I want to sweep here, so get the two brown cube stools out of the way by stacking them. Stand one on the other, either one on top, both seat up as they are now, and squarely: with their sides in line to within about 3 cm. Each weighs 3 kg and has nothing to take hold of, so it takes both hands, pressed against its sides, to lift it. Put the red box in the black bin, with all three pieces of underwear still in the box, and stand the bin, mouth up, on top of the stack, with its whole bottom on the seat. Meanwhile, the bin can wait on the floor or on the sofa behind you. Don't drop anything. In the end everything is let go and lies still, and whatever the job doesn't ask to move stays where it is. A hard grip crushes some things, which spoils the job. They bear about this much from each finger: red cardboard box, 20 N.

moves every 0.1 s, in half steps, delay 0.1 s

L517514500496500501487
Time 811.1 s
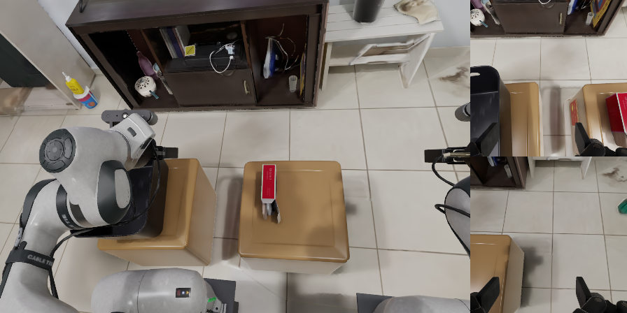C559 R596662329504588547600500492089e571615180 L419663349505587549599501488089e423614197

L534526501494500500487
L570552501485498501490
L598570504479498499500
L629592506473498499500
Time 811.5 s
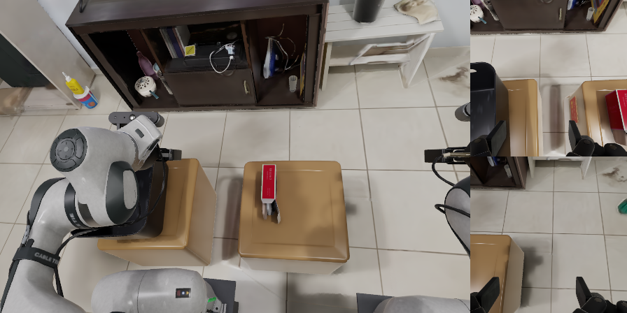C559 R596662329504588547600500492089e571615180 L423667348503589546599502488076e423613198

L647606510468498500500
L656614514466496499500
L661618518466496499500
L665618519465496498500
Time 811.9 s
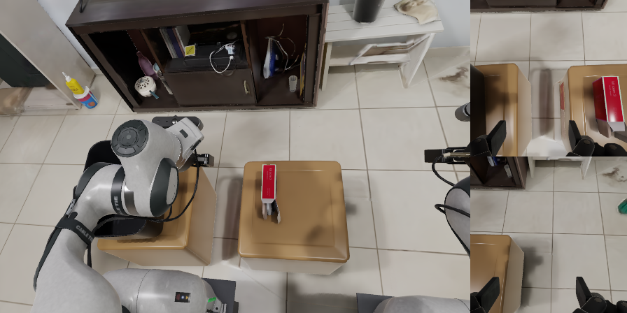C559 R596662329504588547600500492089e571615180 L445684347501595532599502489076e423603210

L668614522463496498500
L672614523463496498500
L674614524463496498500
L664608523465496496500
